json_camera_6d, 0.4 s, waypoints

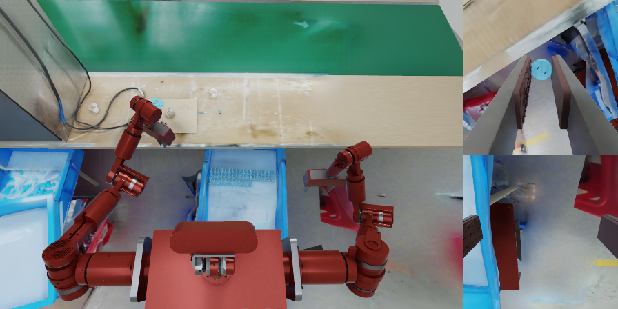R 363 147 1118, -1 44 90, 100 -2 2, 94. L -300 -49 1146, 4 40 92, 86 44 -23, 16. Camera 1315, 2 -42 -91
{"right": {"position": [0.363, 0.147, 1.118], "rotation": [-0.029, -0.896, 0.442, 1.000, -0.023, 0.019], "gripper": 0.094}, "left": {"position": [-0.300, -0.049, 1.146], "rotation": [0.501, -0.802, 0.326, 0.864, 0.445, -0.234], "gripper": 0.016}}

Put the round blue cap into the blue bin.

{"right": {"position": [0.363, 0.147, 1.118], "rotation": [-0.028, -0.896, 0.442, 1.000, -0.022, 0.019], "gripper": 0.094}, "left": {"position": [-0.179, 0.031, 1.142], "rotation": [0.625, -0.747, 0.226, 0.770, 0.542, -0.336], "gripper": 0.000}}
